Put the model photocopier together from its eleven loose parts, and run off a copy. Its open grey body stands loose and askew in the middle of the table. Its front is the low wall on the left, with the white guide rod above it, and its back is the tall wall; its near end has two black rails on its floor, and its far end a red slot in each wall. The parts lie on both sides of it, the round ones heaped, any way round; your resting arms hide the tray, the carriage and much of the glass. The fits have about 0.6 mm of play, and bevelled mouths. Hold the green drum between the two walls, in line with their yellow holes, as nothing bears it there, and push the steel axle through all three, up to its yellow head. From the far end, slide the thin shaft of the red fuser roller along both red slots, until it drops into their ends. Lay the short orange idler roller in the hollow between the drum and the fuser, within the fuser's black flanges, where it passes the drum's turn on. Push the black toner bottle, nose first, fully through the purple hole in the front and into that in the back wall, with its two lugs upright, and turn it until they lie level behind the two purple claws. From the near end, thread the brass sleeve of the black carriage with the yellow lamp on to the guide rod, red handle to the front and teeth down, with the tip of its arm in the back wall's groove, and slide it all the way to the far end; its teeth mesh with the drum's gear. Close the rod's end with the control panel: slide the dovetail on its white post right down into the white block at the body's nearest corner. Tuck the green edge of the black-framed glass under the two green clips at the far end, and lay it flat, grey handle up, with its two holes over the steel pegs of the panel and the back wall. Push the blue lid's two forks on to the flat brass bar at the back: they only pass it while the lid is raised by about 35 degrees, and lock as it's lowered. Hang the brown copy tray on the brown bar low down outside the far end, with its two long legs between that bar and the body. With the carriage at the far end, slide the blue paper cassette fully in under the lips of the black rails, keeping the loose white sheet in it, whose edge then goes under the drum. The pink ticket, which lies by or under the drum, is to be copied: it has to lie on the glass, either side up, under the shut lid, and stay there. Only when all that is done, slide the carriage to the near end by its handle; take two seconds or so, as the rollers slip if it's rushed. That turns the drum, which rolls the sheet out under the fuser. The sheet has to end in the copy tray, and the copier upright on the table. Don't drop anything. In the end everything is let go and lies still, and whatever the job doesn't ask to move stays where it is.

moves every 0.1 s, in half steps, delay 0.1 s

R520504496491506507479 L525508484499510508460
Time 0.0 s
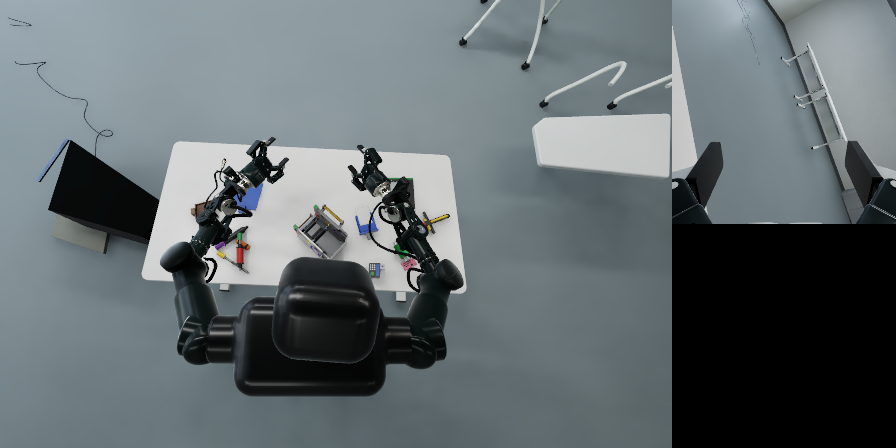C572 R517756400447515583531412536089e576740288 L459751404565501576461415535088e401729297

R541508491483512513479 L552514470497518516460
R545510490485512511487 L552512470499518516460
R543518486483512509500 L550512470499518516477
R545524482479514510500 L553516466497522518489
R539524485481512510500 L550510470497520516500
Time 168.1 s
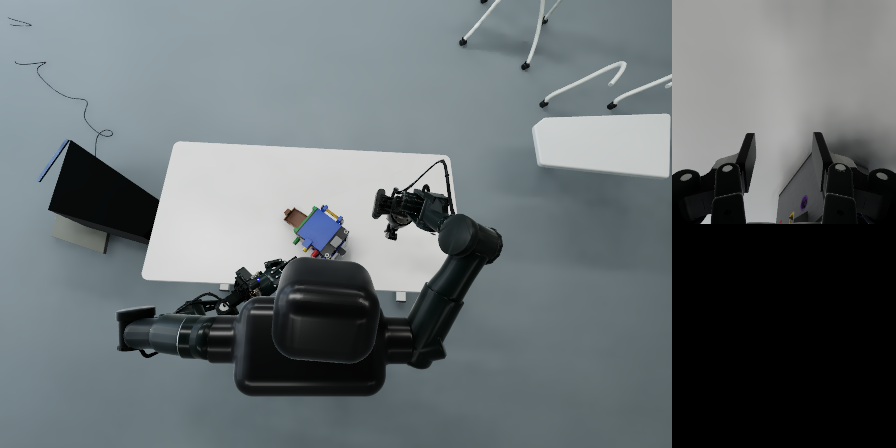C572 R549781343490599510479507403045e574671299 L472780311572530562569464437025e375728255

L483516507498494506500
L488512505
L494506502
L496502502
hold
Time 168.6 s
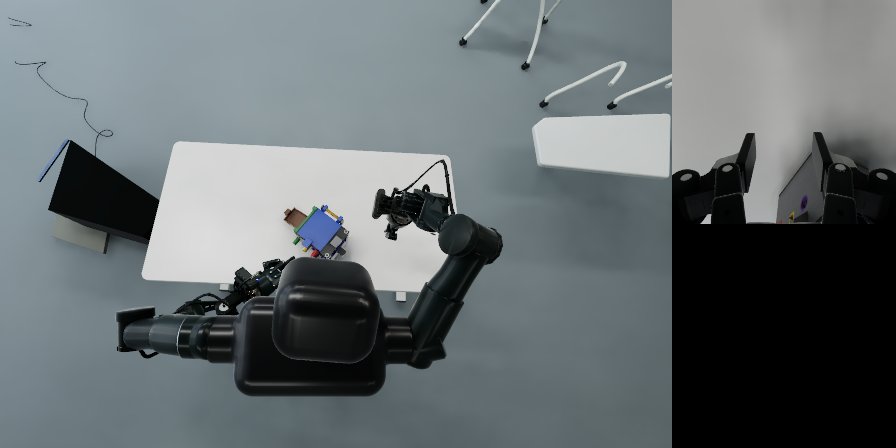C572 R549781343490599510479507403045e574671299 L470782312570532564571466439025e375728255

hold
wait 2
L525516508
L549532514500496500500
L547522512
L545518512500498496500
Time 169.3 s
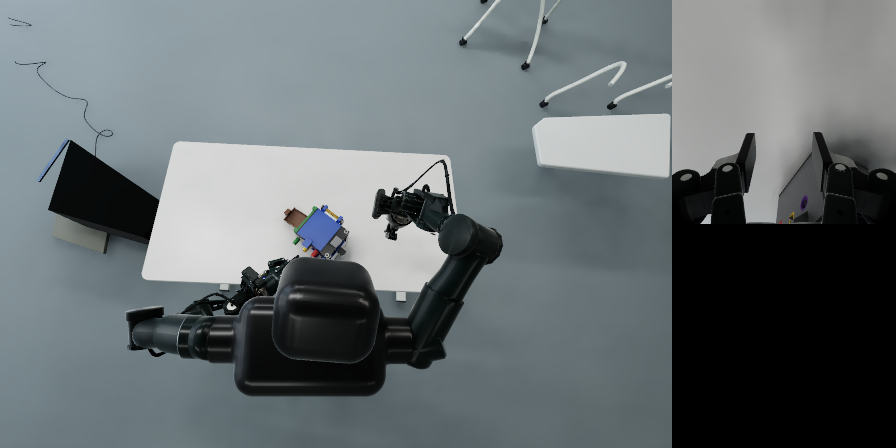C572 R549781343490599510479507403045e574671299 L475787314568533565573467440025e379734256

L544522520
L533512513
L521504512
L517506515
L520506518
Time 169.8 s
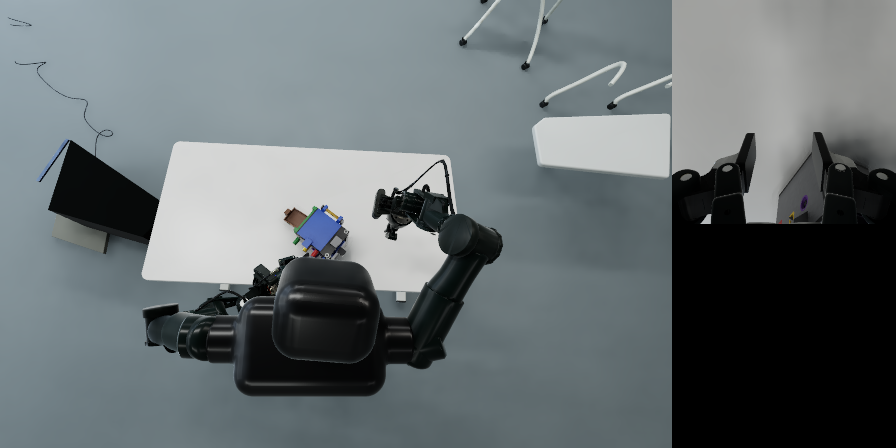C572 R549781343490599510479507403045e574671299 L483791317568532565573466441025e385741258

L522506518
L515500511500498500492
L506496503500498500492
L504496500500500498495
hold
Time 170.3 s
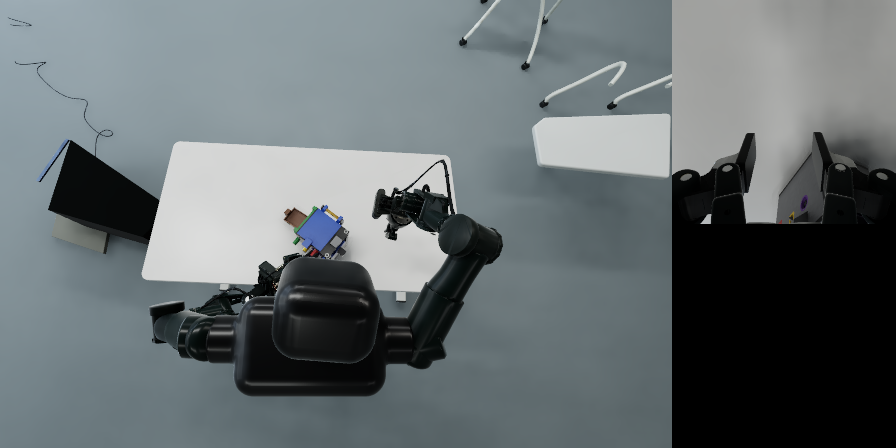C572 R549781343490599510479507403045e574671299 L485792320567533566574466442019e388743259

hold
hold
L496498504
L493498509
L487500511
L485500513
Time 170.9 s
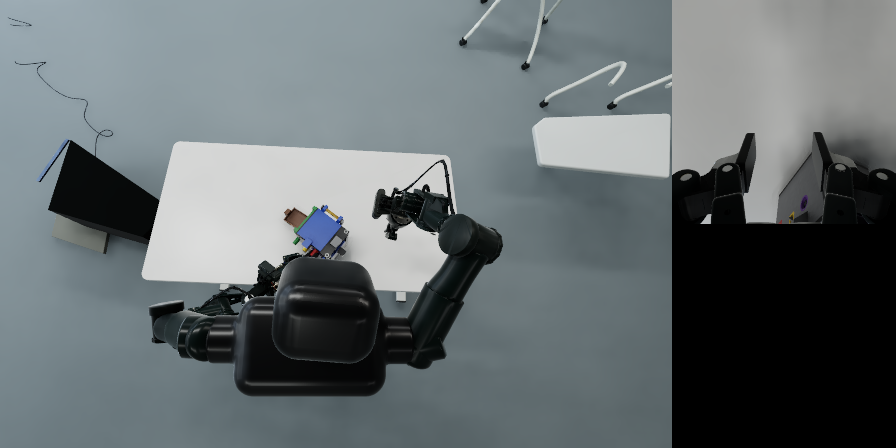C572 R549781343490599510479507403045e574671299 L485792320568532565573465441019e388742260

L481500518
L479500518
L481500518
L485500515
L487500511
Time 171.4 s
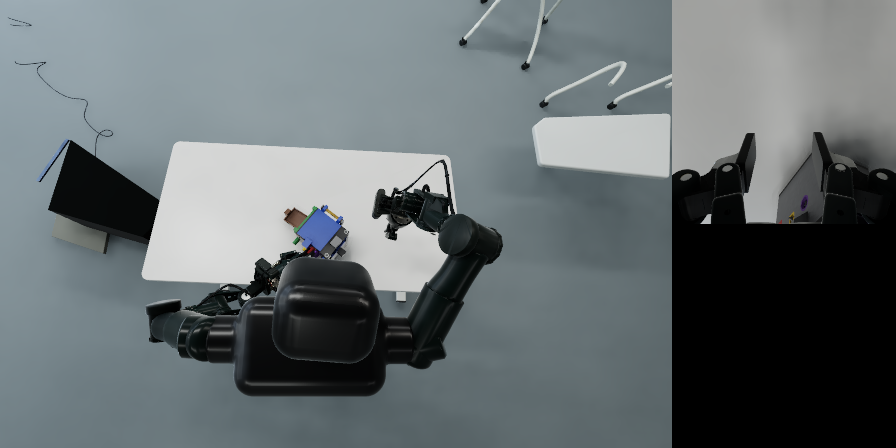C572 R549781343490599510479507403045e574671299 L482792322568532566573465441019e386741260

L489500511
L493500509
L496500504
L496500504
L496500504
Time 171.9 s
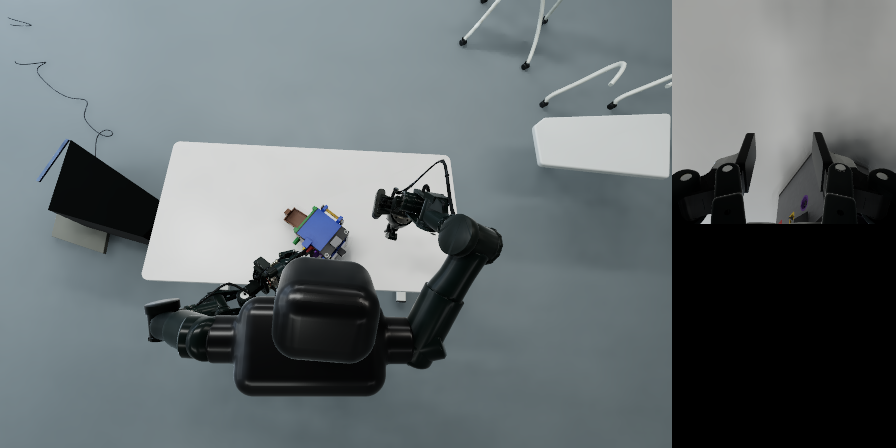C572 R549781343490599510479507403045e574671299 L482792323568532566573465441019e386741261

L496500504
L496500504
L496500504
L498500504
L498500502
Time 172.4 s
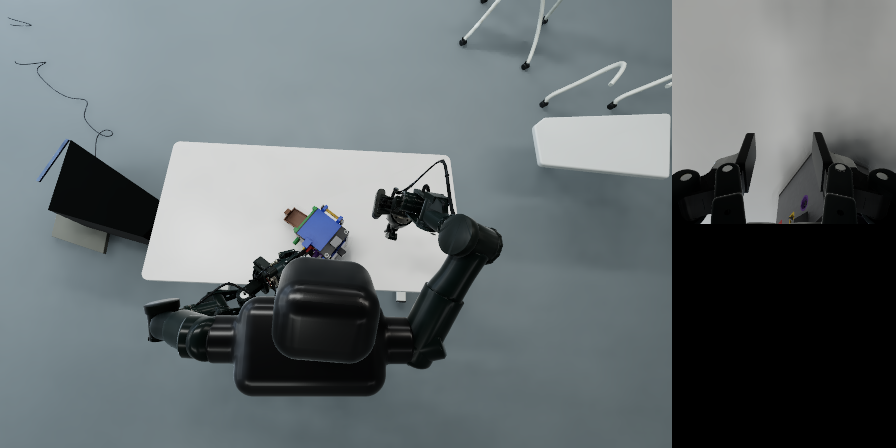C572 R549781343490599510479507403045e574671299 L481792323568532566573465441019e386741261

hold
hold
L494500504
L491500509
L489500509
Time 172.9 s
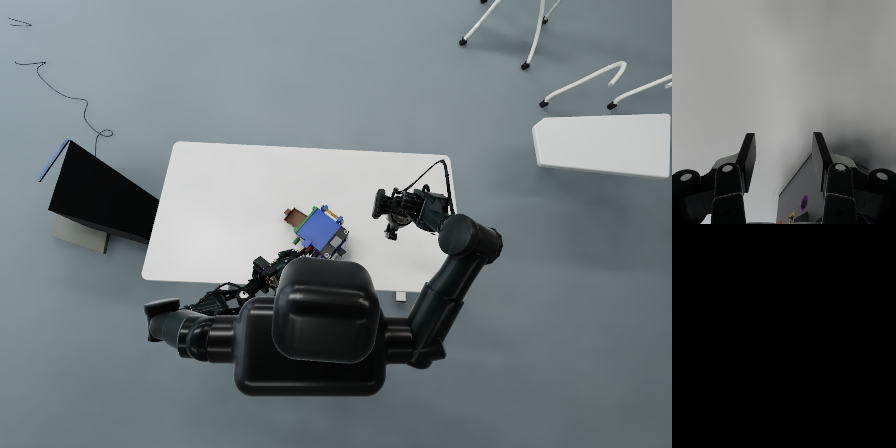C572 R549781343490599510479507403045e574671299 L481792324568532566573465442019e385740261

L489500509
L487500509
L489500509
L490500505
L492500505
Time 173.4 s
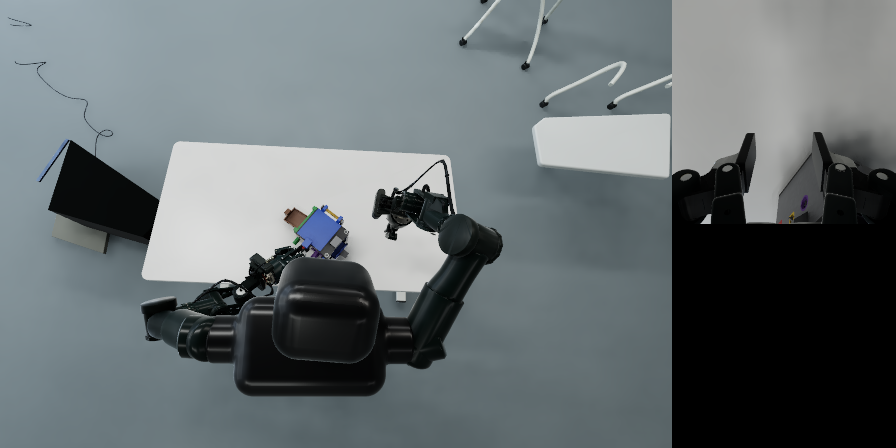C572 R549781343490599510479507403045e574671299 L478792327568532566574465442019e384739261

L496500502e499500490
Le501504490
L503500494
L507500491
L507500491
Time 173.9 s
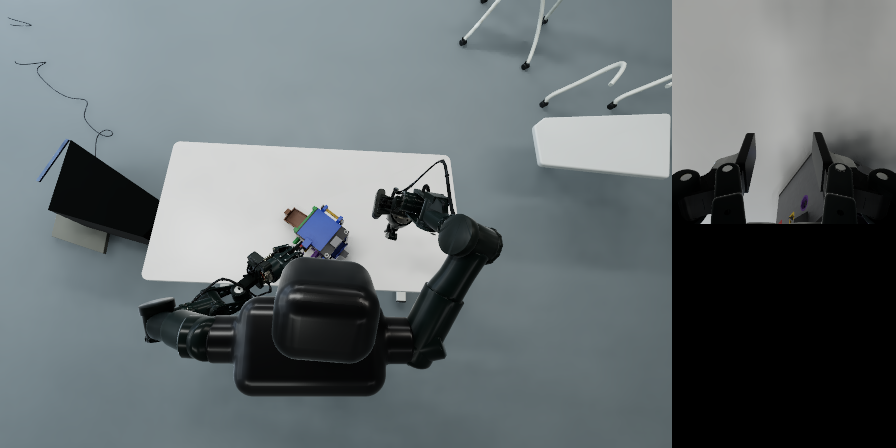C572 R549781343490599510479507403045e574671299 L476791328567532567574466442019e384739261

L505500494
L503500494
L504500496
hold
hold
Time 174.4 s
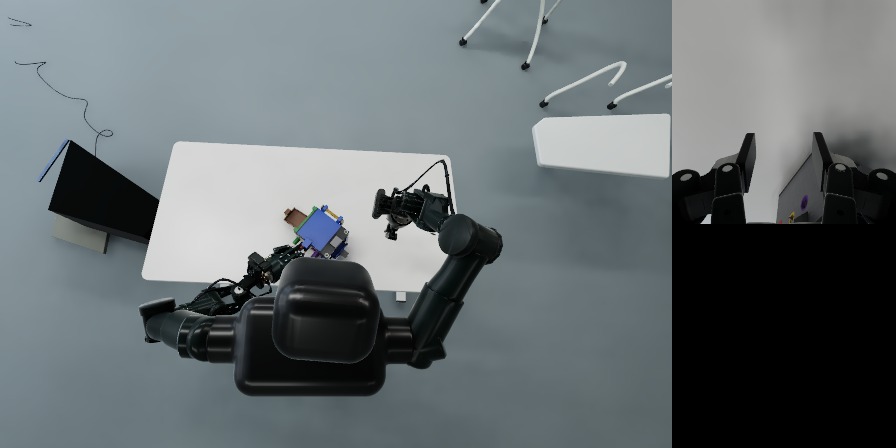C572 R549781343490599510479507403045e574671299 L476791328568532566574466442019e384739260

hold
hold
R482516481503506514461
R463532465504512526461
R458540449502516530474
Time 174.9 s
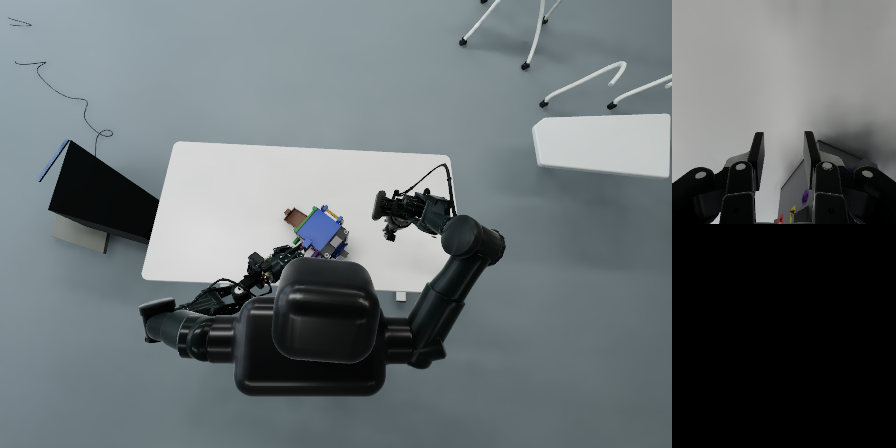C572 R546783341484598512475508403023e576672298 L477791327568532566574465442019e384739260

R458540451504518530494
R460540451504518528500
R460542451504518528500
R458542449504518528500
R460542447506520528500
